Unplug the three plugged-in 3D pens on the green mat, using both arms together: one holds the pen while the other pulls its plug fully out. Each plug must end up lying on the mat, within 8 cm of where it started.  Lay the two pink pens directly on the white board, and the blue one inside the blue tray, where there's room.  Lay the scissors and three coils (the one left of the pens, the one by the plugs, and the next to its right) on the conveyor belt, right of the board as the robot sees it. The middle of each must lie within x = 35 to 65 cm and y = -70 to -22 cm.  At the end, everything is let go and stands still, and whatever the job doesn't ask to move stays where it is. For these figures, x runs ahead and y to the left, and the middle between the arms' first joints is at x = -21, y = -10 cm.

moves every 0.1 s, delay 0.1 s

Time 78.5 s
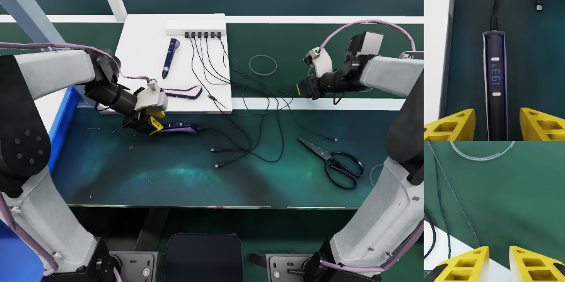C564 R571630363468576556587501549017 L465628327564577499501498400036

R450493474500479501500
R449493474500479501500
R449492474500478501500
R450492473500478501500
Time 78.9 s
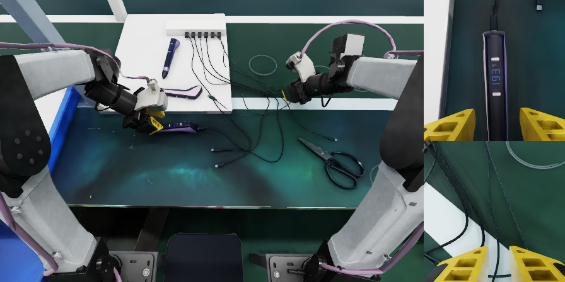C564 R557629358458576549577501564017 L465628327564577499501498400036

R452493472500479501500
R452494471500479501500
R452494471499479502500
R452494471499479502500
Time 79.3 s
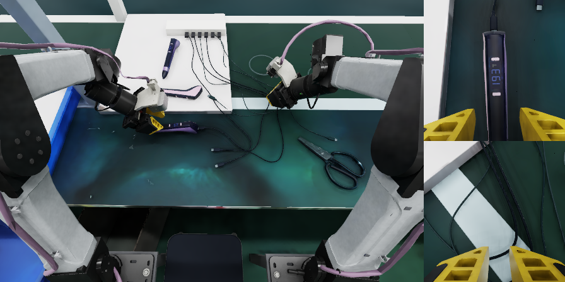C564 R544629352450577540563501577017 L465628327564577499501498400036

R452494471499479502500
R453493470499479502500
R453492470499479502500
R454492470499479502500
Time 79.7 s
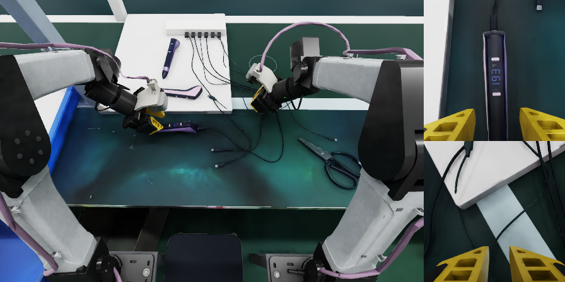C564 R530630347444578529548501588017 L465628327564577499501498400036

R455491471500479502500
R455490473500480502500
R455490475500480502500
R455491475500480502500
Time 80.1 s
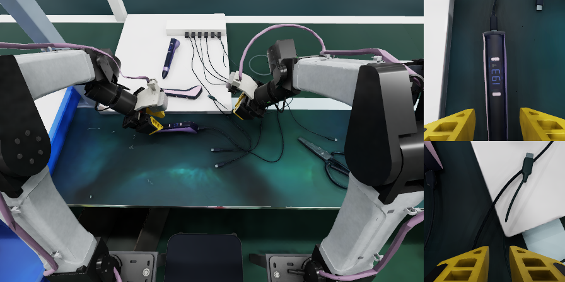C564 R517630340440578518530501595017 L465628327564577499501498400036

R456494474499480502500
R461498473497481501500
R471502477496485501500
R476505478495488501500
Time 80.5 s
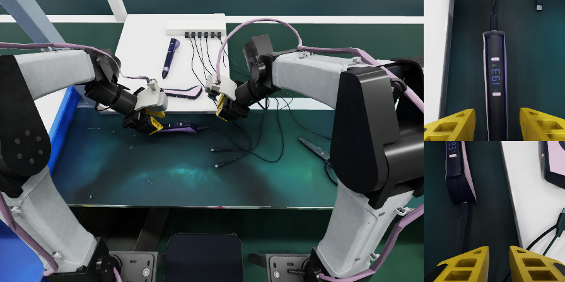C564 R503626336438578510513497599017 L465628327564577499501498400036

R480507479494490501500
R481506480495491501500
R482505482495492501500
R487504484495494501500
